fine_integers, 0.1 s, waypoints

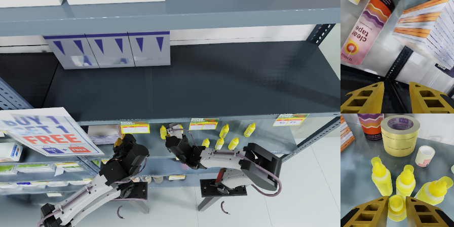R 235 0 104, 81 28 -51, 34 -94 2, 20. L 200 223 173, 91 32 -28, -42 72 -55, 31. Camera -183 16 984, 52 -1 -85, -4 -100 -1
23456,26,10445,-25676,-4604,-14624,1959,19957,22298,17299,-8515,16480,-1874,3107

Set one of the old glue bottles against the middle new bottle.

23346,76,10361,-25754,-4682,-14565,3222,19974,22264,17382,-8508,16506,-1788,3200
